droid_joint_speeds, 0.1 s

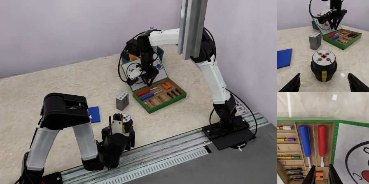R joints 34 121 101 -70 3 -67, 340 -179 69, 1 -5 -100, 98 20 0, 24. L joints -97 117 31 67 -66 -18, 110 32 67, 86 -49 -14, -50 -87 0, 79. Camera -643 245 909, 72 -27 -64, -36 -93 -1

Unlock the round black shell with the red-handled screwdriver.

[0.00, 0.00, 0.00, 0.00, 0.00, 0.00, 0.75, 0.00, 0.00, 0.00, 0.00, 0.00, 0.00, 0.15]
